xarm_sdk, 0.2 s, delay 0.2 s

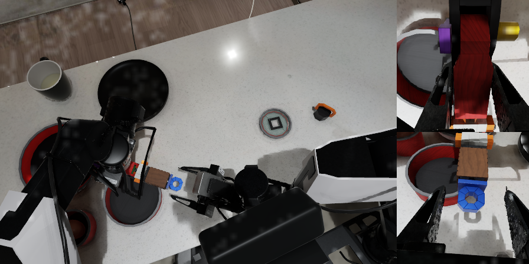R 277 50 111, 62 71 -35, 75 -66 -1, 58. L 378 168 98, 15 18 -97, 75 -66 -1, 34. Camera 186 51 718, 29 -13 -95, -41 -91 0
right.set_servo_cartesian([277.2, 49.9, 111.4, -178.8, -69.7, 47.6])
right.set_gripper_position(489)
left.set_servo_cartesian([377.6, 167.7, 98.3, -179.6, -13.3, 48.6])
left.set_gripper_position(284)

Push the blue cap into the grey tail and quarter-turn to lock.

right.set_servo_cartesian([281.5, 53.6, 108.0, -179.1, -69.3, 47.8])
left.set_servo_cartesian([377.7, 167.7, 98.3, -179.6, -13.2, 48.6])
left.set_gripper_position(0)
